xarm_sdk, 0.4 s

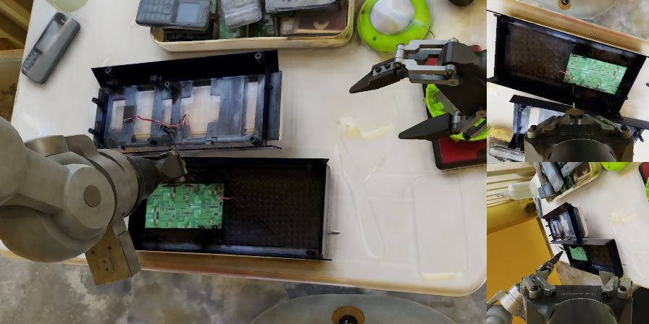R 347 -133 204, -8 87 -49, -35 -49 -80, 84. L 320 127 100, 32 -1 -95, -23 97 -8, 1. Camera 150 -194 853, 21 29 -93, 4 -96 -29
right.set_servo_cartesian([347.0, -133.2, 203.9, -121.7, 20.1, -6.7])
right.set_gripper_position(702)
left.set_servo_cartesian([320.1, 126.8, 100.4, -174.9, 17.9, -165.3])
left.set_gripper_position(7)

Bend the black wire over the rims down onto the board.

right.set_servo_cartesian([347.0, -133.2, 204.0, -121.8, 20.1, -6.6])
right.set_gripper_position(709)
left.set_servo_cartesian([302.3, 149.9, 67.4, -177.8, 19.7, -180.7])
left.set_gripper_position(0)
